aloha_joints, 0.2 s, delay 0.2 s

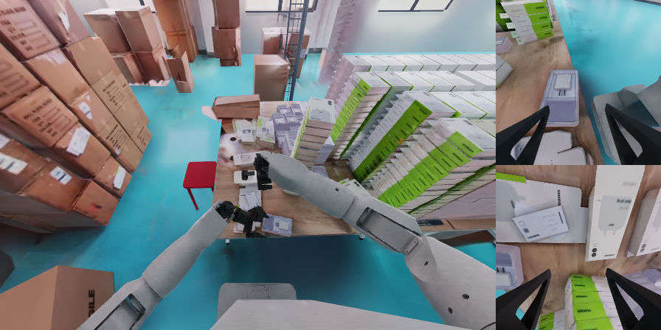R joints -44 -23 65 83 45 -49 82, 597 -16 116, 16 -6 -99, 99 6 16, 90. L joints 6 30 -38 -94 0 3 65, 381 -18 67, -18 -85 -50, -98 21 0, 89. Torso joints -220. Base. Head 0 52. Camera 159 62 804, 62 0 -78, 0 -100 0
[0.101, 0.532, -0.671, -1.648, -0.007, 0.047, 1.129, 0.99, -0.770, -0.399, 1.136, 1.451, 0.792, -0.850, 1.428, 1.00, -0.220, 0.000, 0.000, 0.000, 0.000, 0.902]

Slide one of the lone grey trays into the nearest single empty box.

[0.101, 0.532, -0.671, -1.648, -0.007, 0.047, 1.129, 0.99, -0.770, -0.400, 1.136, 1.451, 0.792, -0.850, 1.428, 0.99, -0.220, 0.019, 0.008, 0.000, 0.000, 0.902]
